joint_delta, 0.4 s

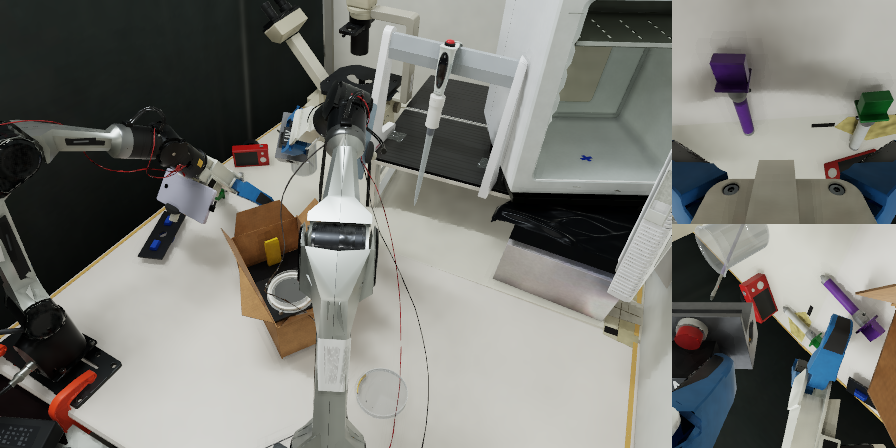R joints 24 124 -128 24 61 -137, 510 87 231, 43 62 -66, -73 -19 -66, 33. L joints -14 102 -65 16 30 -63, 474 211 58, 50 -5 -86, 9 100 0, 47. Camera -208 -416 820, 63 35 -69, 48 -88 -1

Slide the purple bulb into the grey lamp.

R482484532543489479487 L493480529498490504501
